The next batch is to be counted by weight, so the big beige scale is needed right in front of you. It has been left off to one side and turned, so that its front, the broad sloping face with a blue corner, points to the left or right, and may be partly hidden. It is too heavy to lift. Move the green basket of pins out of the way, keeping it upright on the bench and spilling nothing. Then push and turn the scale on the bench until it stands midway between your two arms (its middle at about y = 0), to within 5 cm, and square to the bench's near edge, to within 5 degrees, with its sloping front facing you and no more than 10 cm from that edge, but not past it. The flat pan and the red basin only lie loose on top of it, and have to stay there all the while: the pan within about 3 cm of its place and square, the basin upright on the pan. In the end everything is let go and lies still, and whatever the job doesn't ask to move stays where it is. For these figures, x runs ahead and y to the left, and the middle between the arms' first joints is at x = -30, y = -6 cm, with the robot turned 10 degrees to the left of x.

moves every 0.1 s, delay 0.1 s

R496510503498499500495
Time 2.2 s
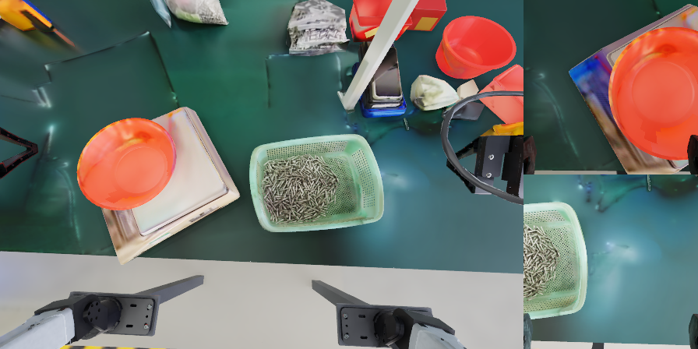C571 R581580283501590544600500499098 L405577287500588547600501498098

R493520506495499500495
R487537512492498500486
R484550517489498499488
R481560518486498499483
R481564518485499499488
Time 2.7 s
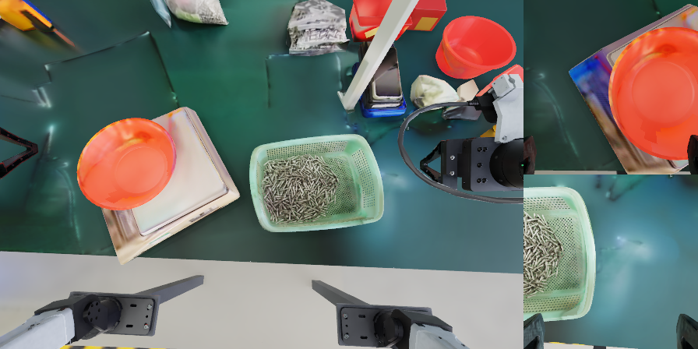C571 R574597288497594533600501505077 L405577287500588547600501498098

R482562517486499498483
R482559517486499498488
R486547514489500498489
R489537511492500498494
R495519506496501499500
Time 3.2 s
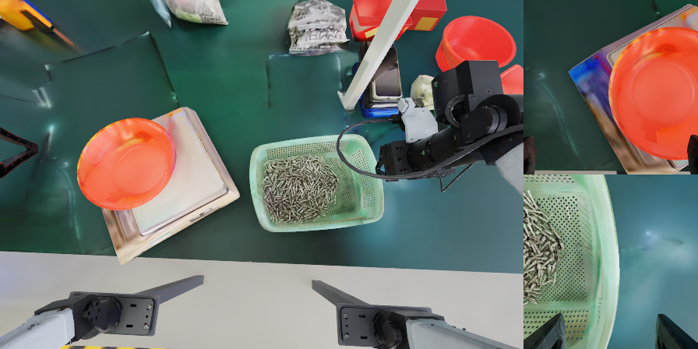C571 R567619294497599515600502509056 L405577287500588547600501498098

R498508503
R501502502
R501501502
R501500502
R501501502
R501501502
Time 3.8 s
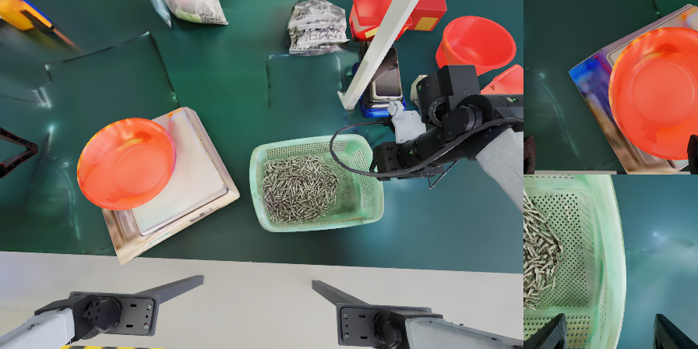C571 R566622294497599512600502509055 L405577287500588547600501498098

hold
hold
hold
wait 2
R499510502500499500500
R499520503500498500500
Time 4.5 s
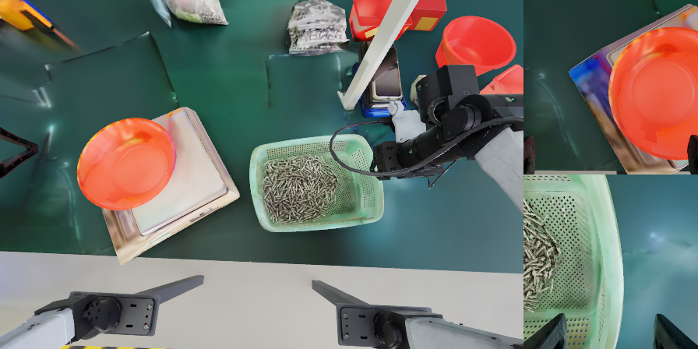C571 R566623296498599514600501508055 L405577287500588547600501498098

R500529500499497500500
R500531498498496499500
R500528497498497500495
R500525497498497500495
R500515497499497500460
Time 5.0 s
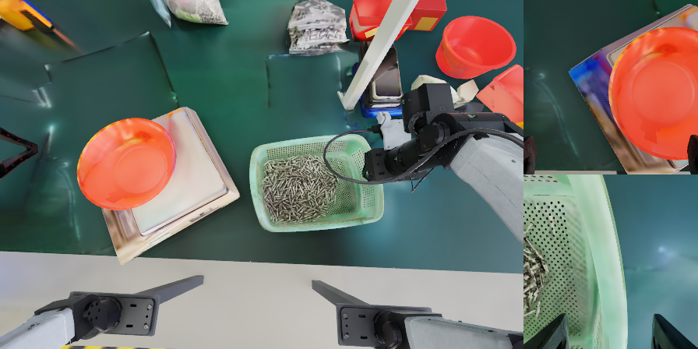C571 R566635296498599513600501509051 L405577287500588547600501498098

R500507498499497500460
R500501499500497500471
R498500499500498501484
R498500499500498501484
R498500499500498501484
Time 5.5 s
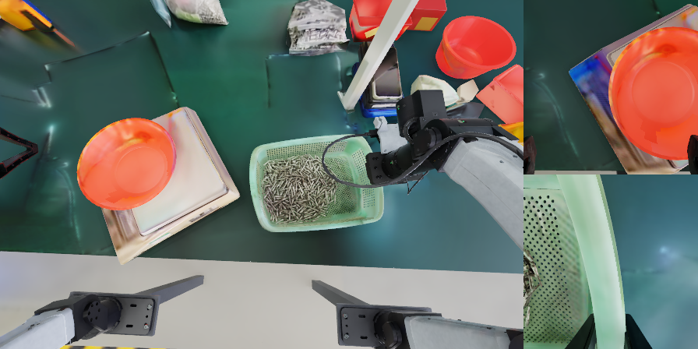C571 R567637296499599513600500509017 L405577287500588547600501498098

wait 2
R515497498500500497490
R532494496501501493490
R552491493501503490490
R573487489501506484490
R586487486500506481490
R591487484500506478490
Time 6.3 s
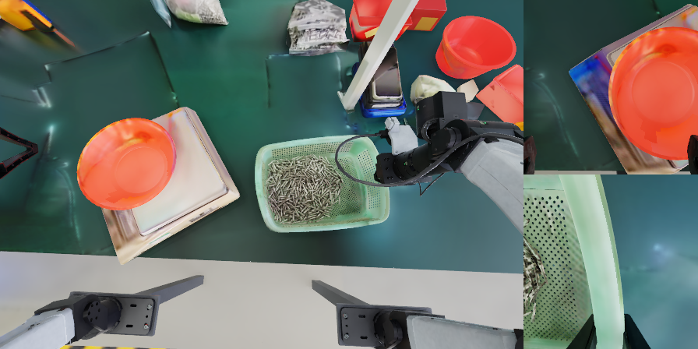C571 R572637295491599513599508509016 L405577287500588547600501498098

R591486483499505477490
R590486482499504477490
R591485482498504477490
R590485482498503477490
R590484483497502477490
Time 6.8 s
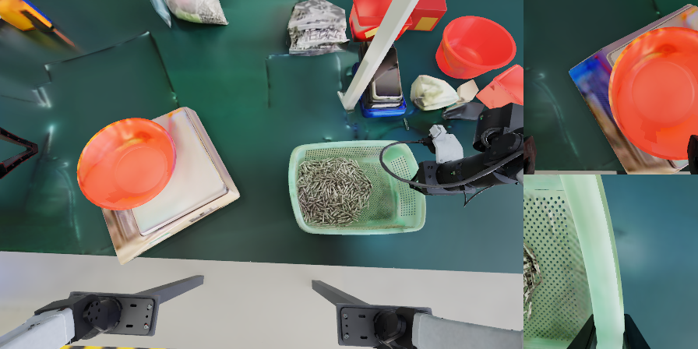C571 R594637289491599514600509501015 L405577287500588547600501498098

R590483485497501477490
R591483486496500477490
R591483485496501478490
R591482484496501478490
R591481482496501478490
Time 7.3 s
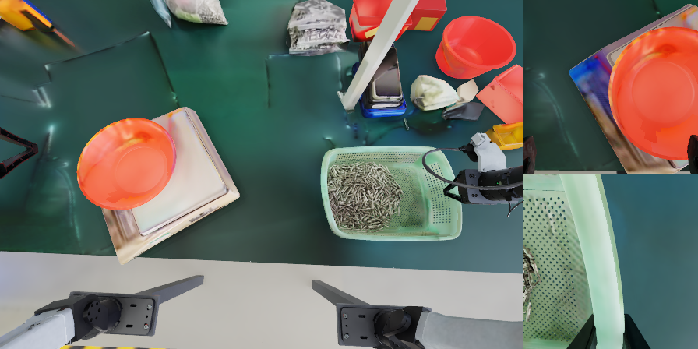C571 R611637286492599515600508499016 L405577287500588547600501498098

R591481482495501479490 L494513508496498495466
R591481481495501479490 L487525517491496490466
R591481480495502479490 L480545529486495481460
R590480478495502480490 L479557537484495474460
R590479477495502480490 L481562539487496469460
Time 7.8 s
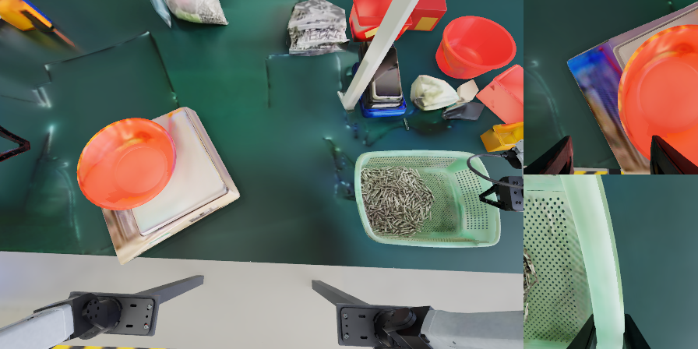C571 R633637282493599516600507497016 L397590294509594533599487508032

R590479476495503480490 L485563539490496467469
R588479476495503480490 L488562537493496466483
R587478475494503481490 L489561537495496466500
R584481474494503482490 L489561537497496468500
R582484473494503482490 L488558540500495469500
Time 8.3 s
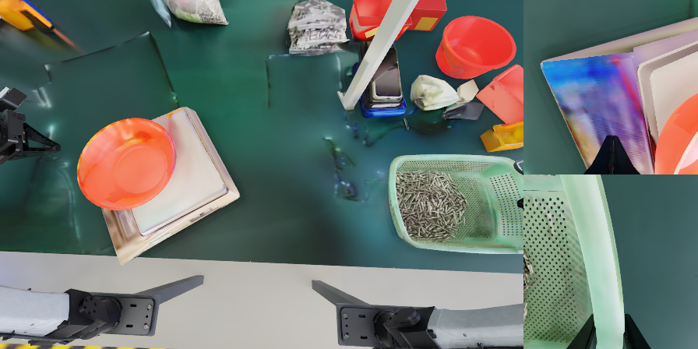C571 R654636278494599516600506496016 L388622306545588517584452526000

R574488473493503483490 L487555542503495473500
R567489474493503484490 L486555542504494475500
R555492475492503485490 L493548530505495480500
R546494475492503485490 L500540519506496484500
R517498488495501490540 L503519510506498490500
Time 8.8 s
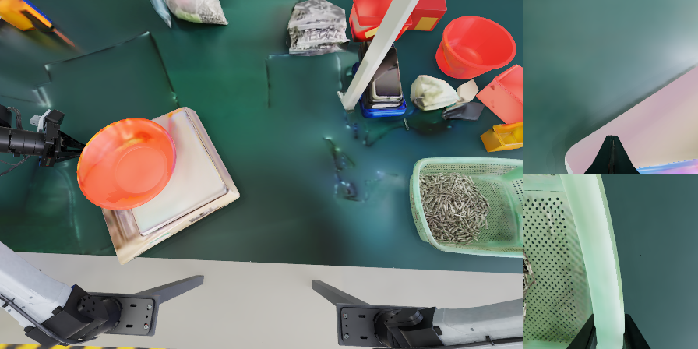C571 R663637277494599516600507495016 L383647317565573518566433534000

R493501500497499495540 L505506507505499493500
R489499498497500497526 L504499505505499495500
R489488500 L502499504504500496500
R501467502502501495500 L502499503503500496500
R505454500502502495500 L501499504504500497500
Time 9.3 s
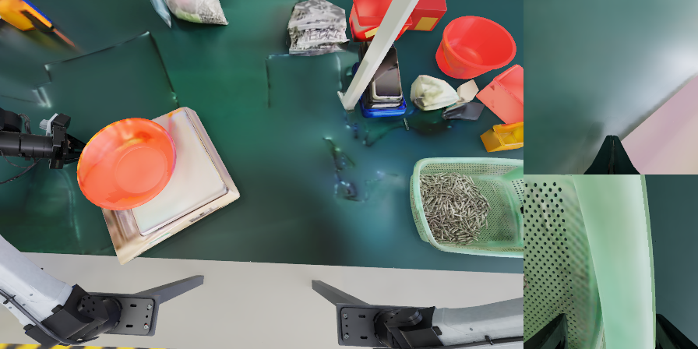C571 R661642276495599511600506498054 L384650318569570520562429533000

R499440496502503494500 L501500503503500497500
R496431494504503492500
R490436489503503493500
R488442488504502493500
R492457492504502494500
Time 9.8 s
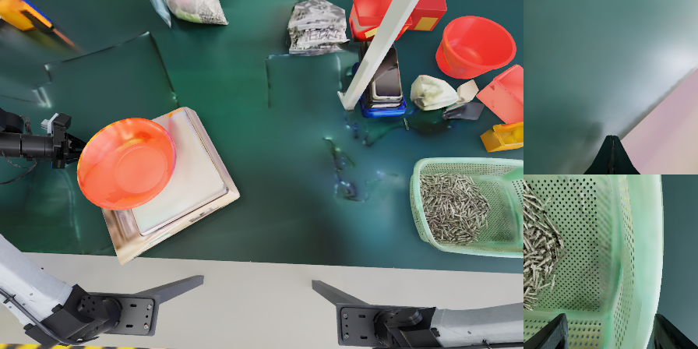C571 R657627273495599511600505498054 L385650319571567522560426531000

R496472495503502496500
R497486496
R498491497
R498490497
R498490497
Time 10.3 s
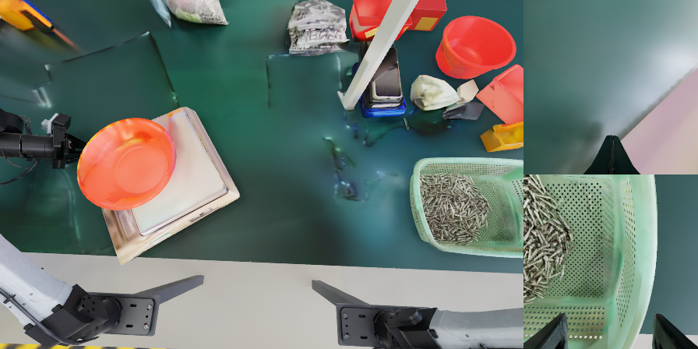C571 R656621272499599513600502498054 L385650319571567522560426531000

R499490498
R501491499501502498500
R501491499501502498500
R501494500
R501496500
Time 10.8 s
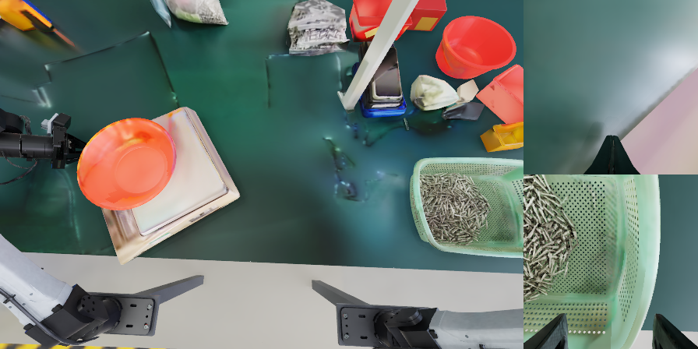C571 R655619272499599513600501498054 L385650319571567522560426531000

R502498500
R502499500
R502499500
R502499500
R502499500
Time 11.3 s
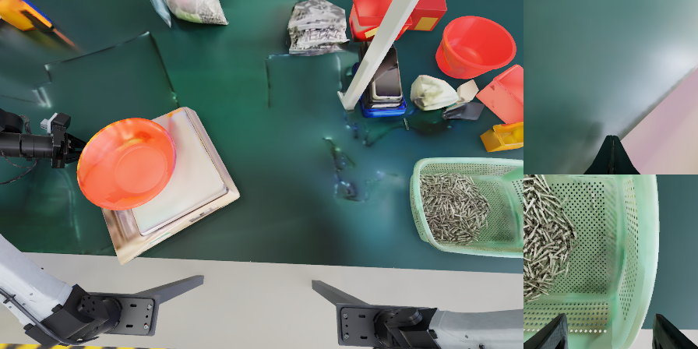C571 R655619272499599513600501497054 L385650319571567522560426531000

hold
hold
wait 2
R485500499498503498492
R470500499495506496492
R446500497492509493482
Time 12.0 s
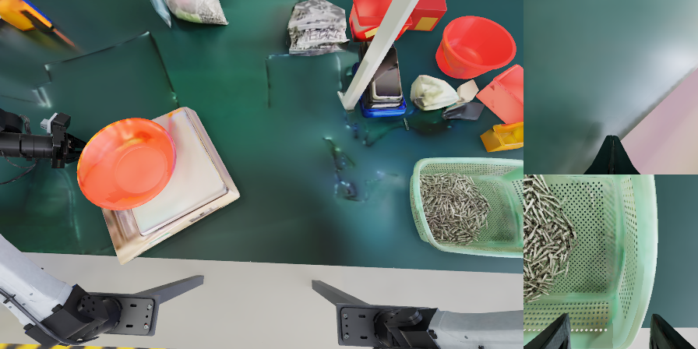C571 R654618271501599513600500494049 L385650319571567522560426531000

R431502500490511490486
R424505497491511488480
R426507494492512486486
R429510492494510485483
R430512492496508484489
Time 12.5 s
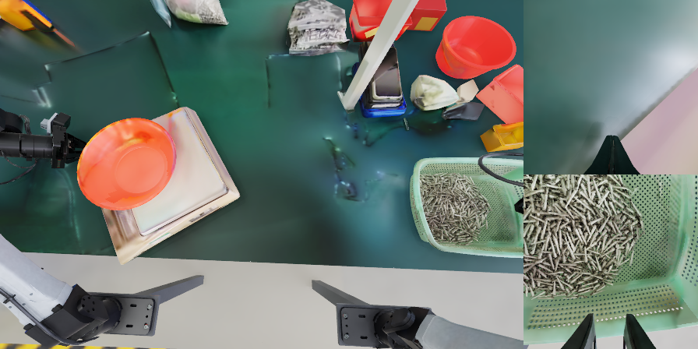C571 R623616273516598507598485489017 L385650319571567522560426531000

R432513491500504483487
R433513492504501482493
R435513492508497483500
R436514493511494484500
R437515494514491487500
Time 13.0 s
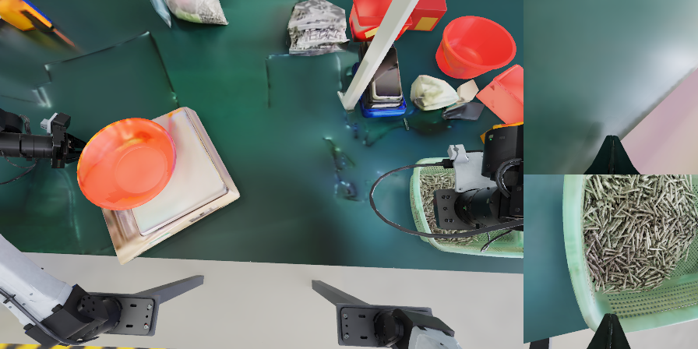C571 R587618271535592520594465498000 L385650319571567522560426531000

R437515496516489489500
R437515496519488492500
R438516497520488495500
R439516497521491499500
R439516498522492501500
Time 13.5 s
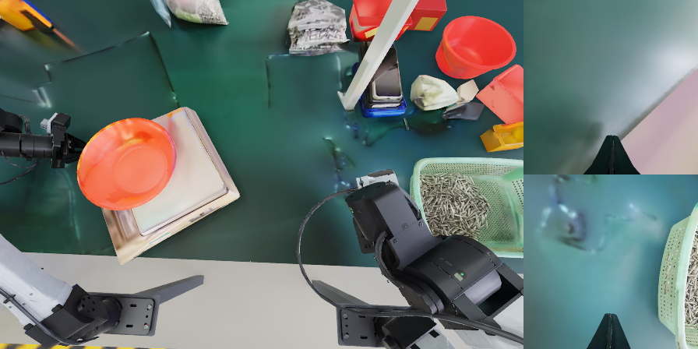C571 R554622271527581552591460515000 L384650319571567522560426531000

R439518499521496504500
R440521499520498505500
R441522500519502507500
R442524500518504508500
R442525502517506509500
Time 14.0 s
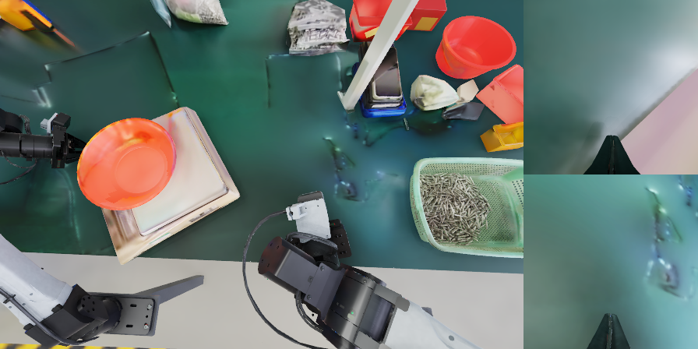C571 R525628271509569572594470517000 L384650319571567522560426531000

R439523504518507512500
R437522506518509514500
R438525507517509514500
R439529507515510513500
R440531507514509512500
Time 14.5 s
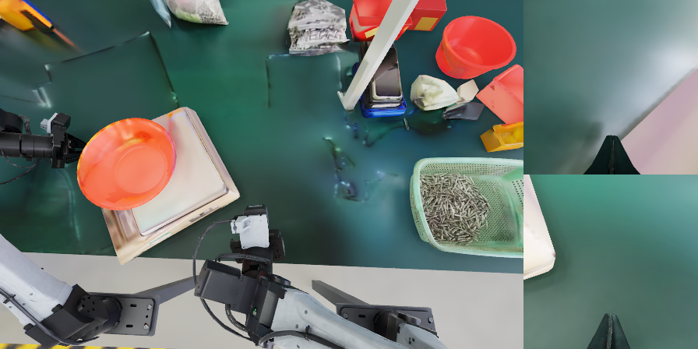C571 R493640272501556583599489506000 L384650319571567522560426531000

R449528505512507509500
R460525504511506506500
R479515502508504503500
R493509500507503500500
R501505499505502498500
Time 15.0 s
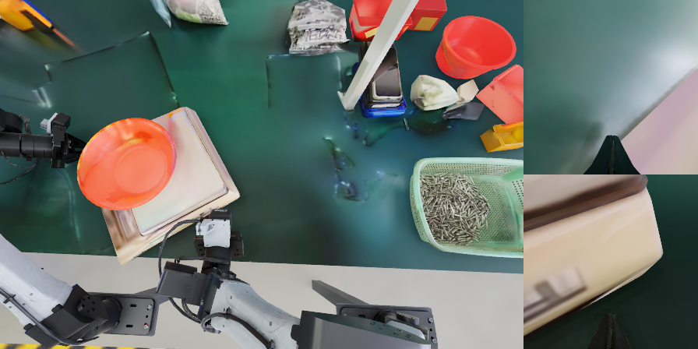C571 R476647274500550587600500500000 L384650319571567522560426531000

R502506498505501497500
R503508497504501496500
R503509497504501496500
R503508498503501497500
R502504499
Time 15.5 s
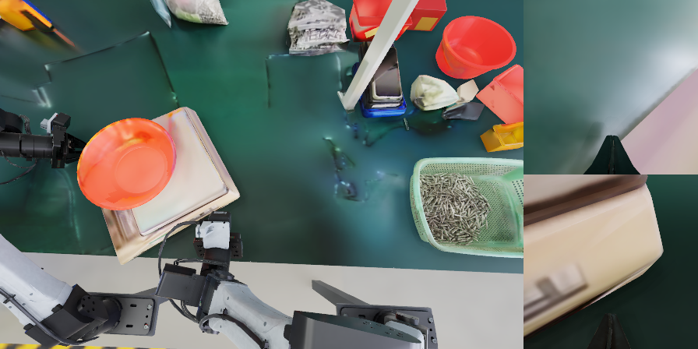C571 R476648274502547588600499499000 L384650319571567522560426531000

hold
hold
hold
hold
hold
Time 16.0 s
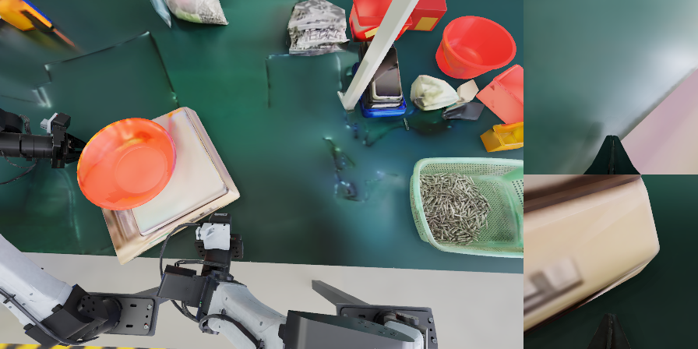C571 R476649274503546589600498498000 L384650319571567522560426531000

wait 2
R498500503 L501500498
R497501507499499500500 L502500495500499501500
R497501510 L504499492
R498501512 L506498487
R502500518501501499500 L506494485496499499500
R505498523503503500500 L507493482494500499500
R508492526505505501500 L510494478492500498500
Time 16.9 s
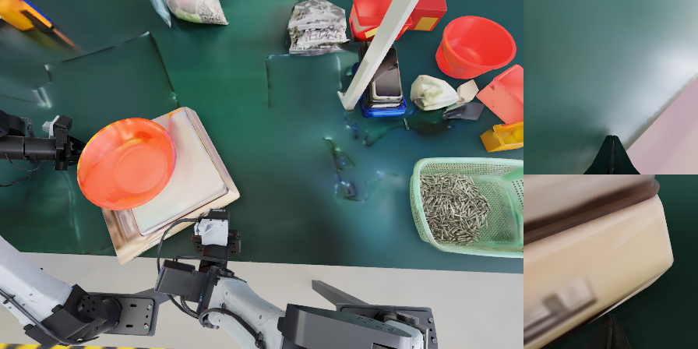C571 R474648277501544590600502498000 L384652319570567523560427531000

R511486530507507502500 L512495475490500498500
R514481537508509504500 L514495471487500497500
R517475544510512506500 L517496468485500497500
R518472544509512506500 L518496468485502496500
R518466546508512506500 L519497470487504496500
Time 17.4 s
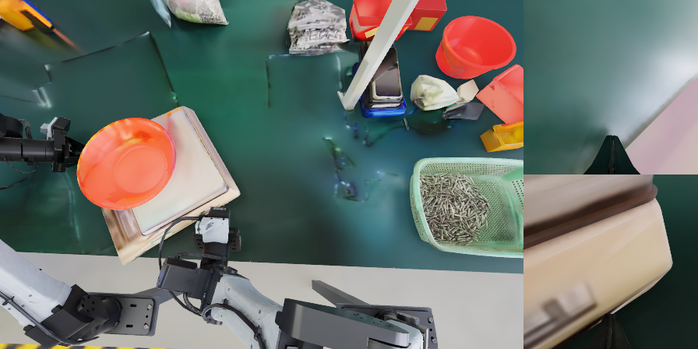C571 R475648278501541591600502498000 L384652317569568524560427533000

R519467544507511505500 L519496470487506496500
R517468540506510505500 L519496472489507496500
R515468537506510506500 L519496473491508496500
R519466544506511507500 L519496474491509495500
R519468541505509506500 L518498473491510495500
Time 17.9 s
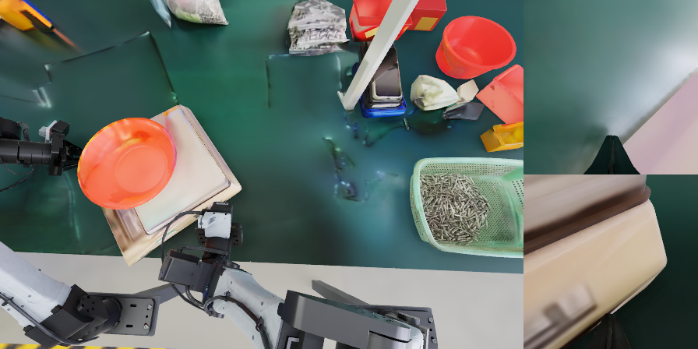C571 R476648281503540591600502496000 L383651313569570518562429535000

R520466546505510507500 L518499474492510494500
R521467543504509506500 L518502473492511495500
R522465546505510507500 L517504473492512495500
R522467543504508506500 L517505471491512496500
R520468539504508506500 L517506473492511496500
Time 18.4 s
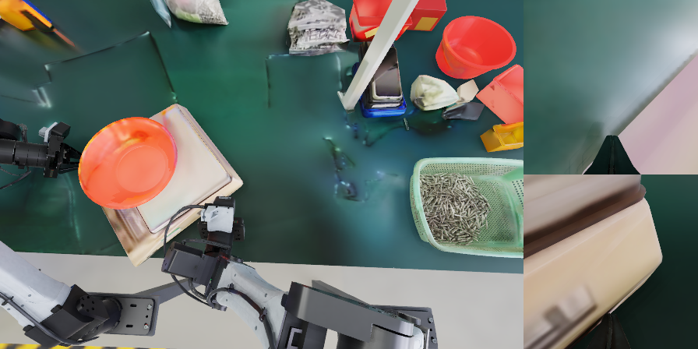C571 R478648285505541591600501494000 L383650310571569511564429530000

R520466541504508508500 L517506475492511495500
R520467538504506507500 L517505474492511495500
R520468538504506507500 L517505475492511495500
R521468537504507506500 L517505475492510495500
R520469536503507506500 L517505476492510494500
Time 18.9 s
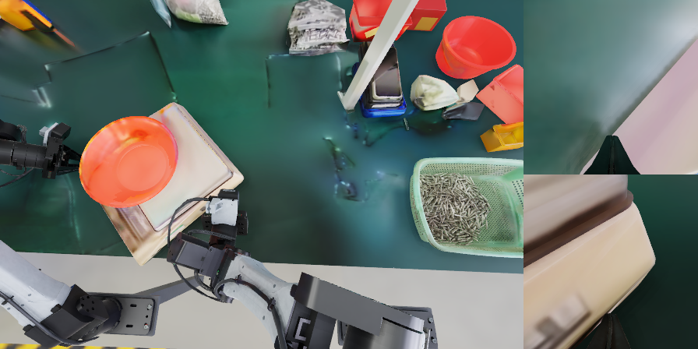C571 R479648288503542591600503495000 L383650308572569509565429525000

R521467539504508507500 L517505475492509494500
R518469535503506507500 L518504475492509494500
R517469534504506507500 L518504475492509494500
R515470532504505507500 L519504475491509494500
R514470531504505508500 L519504475491509494500
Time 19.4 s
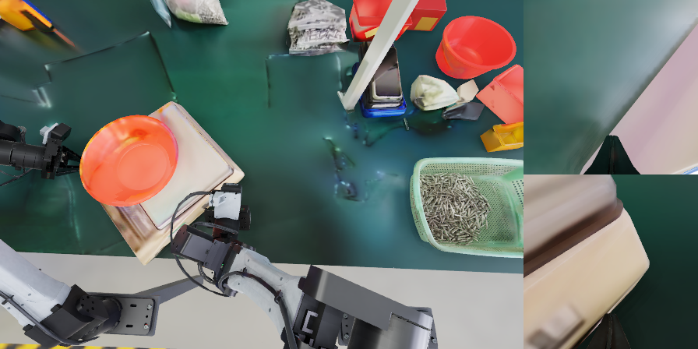C571 R481647291503543590600503496000 L383649307573568507566427520000

R513470531503505508500 L519504475491509494500
R513470531503504508500 L519504475491509493500
R512470531503504508500 L520504474491509493500
R511471530503503508500 L520504474491509493500
R510471529503503509500 L521504474491509494500
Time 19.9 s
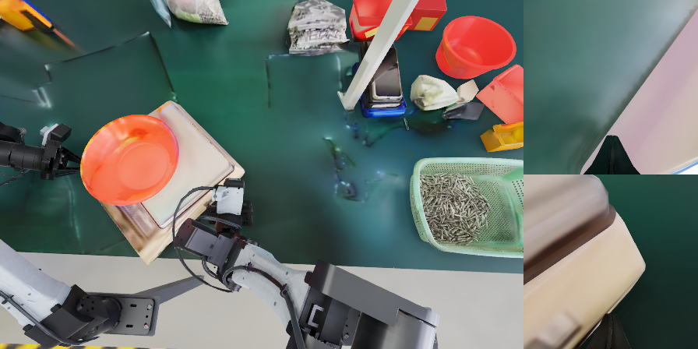C571 R482647293502544590600504496000 L384649306574567505566426516000

R510471529503503509500 L522504474491509493500
R508471528503502509500 L523504473491509493500
R508471528503502509500 L523504472491509493500
R507472528503502509500 L523504472491509493500
R508470532503502511500 L524503471491509493500
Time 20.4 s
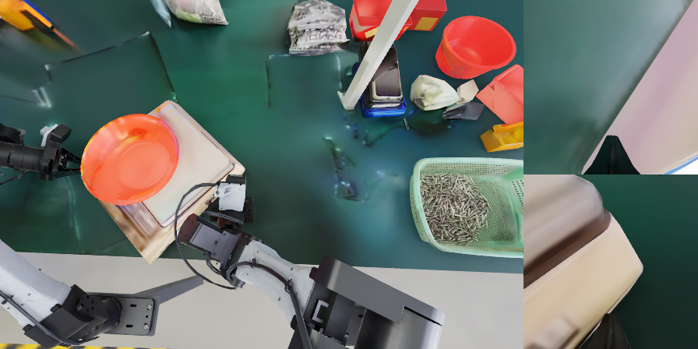C571 R482646294500545589600505497000 L384649305575566505565425511000

R507471530502500510500 L525503470490510493500
R506469532502501511500 L525502470490510493500
R505471530502499510500 L525502470490510493500
R504472529502499510500 L526502469491510494500
R502473526502498510500 L526502469491510494500
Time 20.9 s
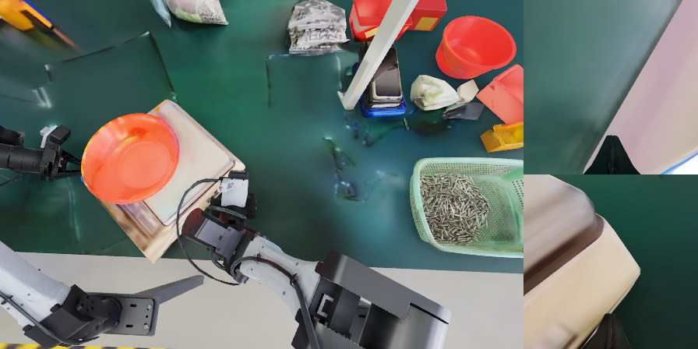C571 R483646296499545589600507498000 L384649304576565506564424508000

R503470532503498512500 L526502468490511494500
R504472530502497510500 L527502467490511494500
R503469534502497512500 L527502466490512494500
R505471532501496510500 L528502465489512494500
R502473527501495510500 L528501466490512495500
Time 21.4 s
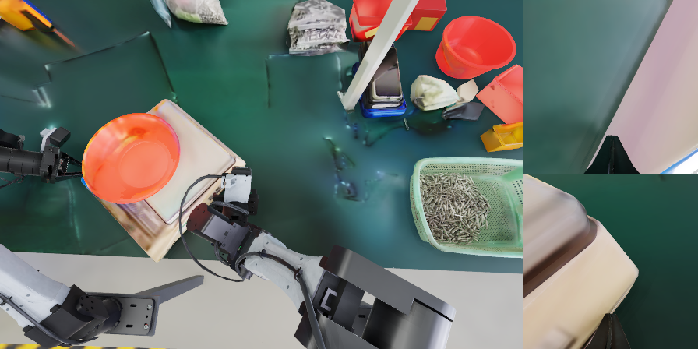C571 R484646299496545589599510499000 L384649303577563506563423504000

R501472527502495511500 L529501466490512495500
R501474526501494510500 L530501465489512494500
R501474524501495509500 L528501465489511494500
R500475522501495509500 L536498462488513493500
R501475523501496509500 L531497465491512495500
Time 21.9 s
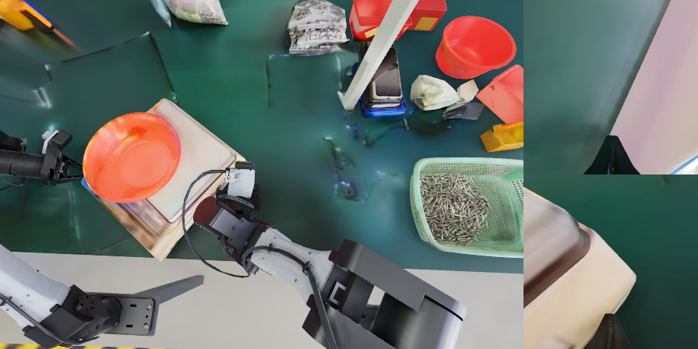C571 R485645302492545589599513502000 L385650301578563506563422500000

R500477520501496508500 L529496469490511495500
R494479511501494507500 L528497469489510494500
R491480506501493506500 L528497470488510494500
R491480506501493506500 L528497470487509494500
R492480506501493507500 L527497469487509494500
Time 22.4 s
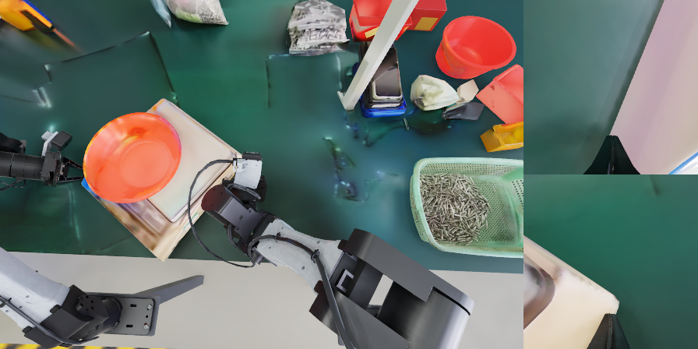C571 R488644306494545589599514500000 L385650301577563506563423497000

R494480507501493507500 L527497469487509494500
R495481507500493507500 L526497469487509494500
R494482506500493506500 L525497468487509494500
R493482505500493506500 L525497468487509494500
R493483504500493506500 L524497468487509494500
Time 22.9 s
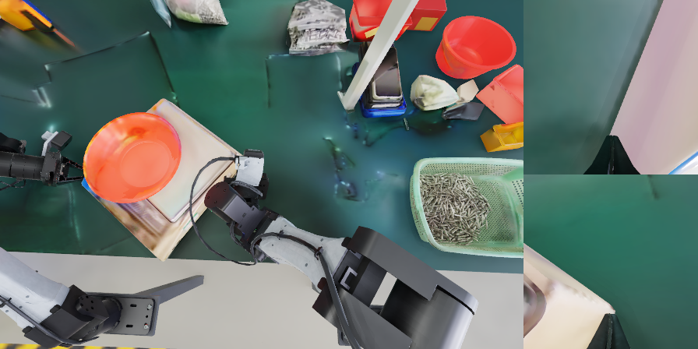C571 R488643308493544589599515500000 L385650301577563506563423496000

R493483504500494506500 L524497468486509494500
R493483503500494506500 L524497467486508494500
R493483503500494506500 L523497467486508495500
R494483503500494506500 L523497468486508495500
R494485503501494505500 L522497467486508494500
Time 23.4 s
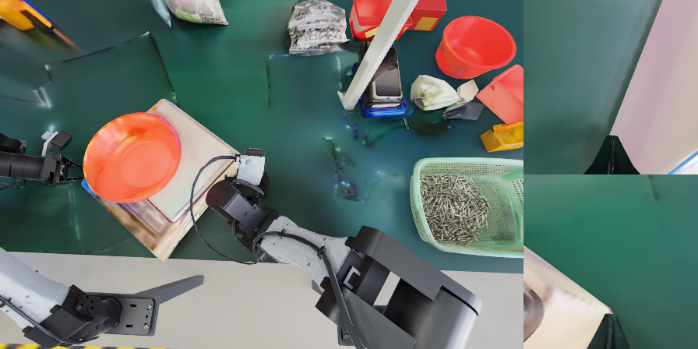C571 R489642308492544589599517501000 L385650301577563506563423496000

R493490500500495504500 L522497467486508494500
R494498498499496501500 L522497467486508495500
R498504497498497499500 L522497468486508495500
R499506497498498498500 L521497468486508495500
R500506497498498499500 L521497467486508495500
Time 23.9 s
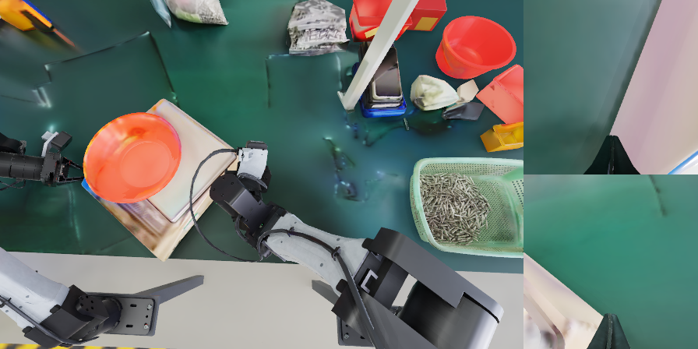C571 R488637310487542590598521504000 L385650300577563506563423496000

R500506497 L521497467486508495500
R500506497498498499500 L521497467486508495500
R500506497498498499500 L520497467486508495500
R501506497498498499500 L520497467486508495500
R501506497498498499500 L520497467486508495500
R502506497 L520497467486508495500
R502507496 L519497467486508495500
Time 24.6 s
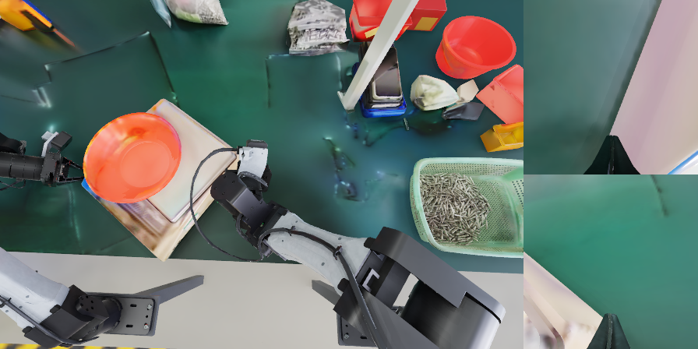C571 R488637311486542590597522505000 L385650300577563506563423496000

R503507496 L519497467486508495500
R503507497 L520497466486508495500
R504507497 L520497466486508494500
R504507497 L519497466486508495500
R505507497 L519497466486508495500
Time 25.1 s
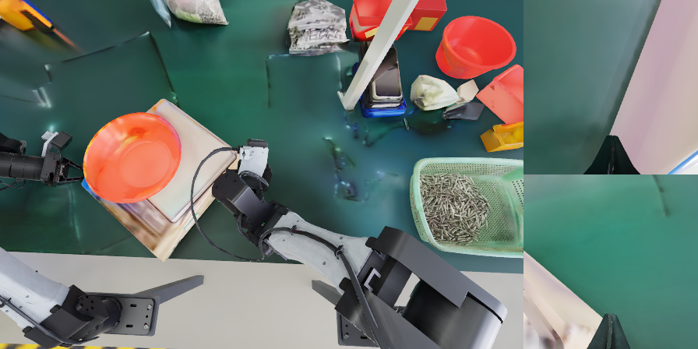C571 R488637311485542589597523505000 L385650300578563505563422496000

R505507497 L519497467486508495500
R505507497 L519497468486508495500
R506507497 L519498468486508495500
R506507497 L519498468486508495500
R506507497 L519498468487507495500
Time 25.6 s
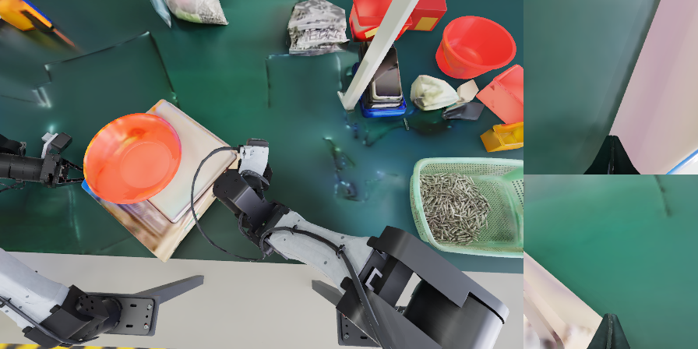C571 R488637311484542589597523506000 L385650299578563505563422496000

R505506497 L519498469487507495500
R504505498 L519497469487507495500
R504503499 L519497469487507495500
R503502500 L518497469487507495500
R502501500 L518497469487507495500
